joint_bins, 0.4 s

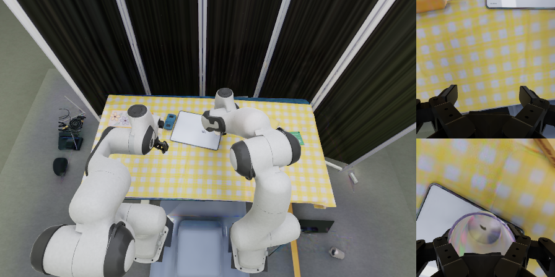R joints 15 24 3 -118 -2 142 43, 566 -66 91, 0 0 -100, -93 -37 0, 66. L joints 2 -35 -3 -160 -2 125 -36, 334 247 238, 0 0 -100, -14 -99 0, 85. Camera -101 -32 1232, 46 2 -89, 8 -100 2

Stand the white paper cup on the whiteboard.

141 142 132 151 123 119 138 198 128 128 128 128 128 128 128 255
